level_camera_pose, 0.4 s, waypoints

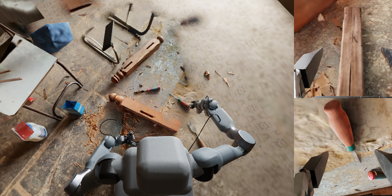R 388 1391 454, -34 87 35, -84 -11 -53, 70. L -71 1404 149, 76 62 19, 24 0 -97, 83. Camera 1506, 0 94 35, 100 0 0
R597848363466587535416489447070 L482851287576562519524500403083

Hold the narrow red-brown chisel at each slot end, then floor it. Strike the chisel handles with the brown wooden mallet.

R596856367466589530433500426069 L487854287577562516521500402083
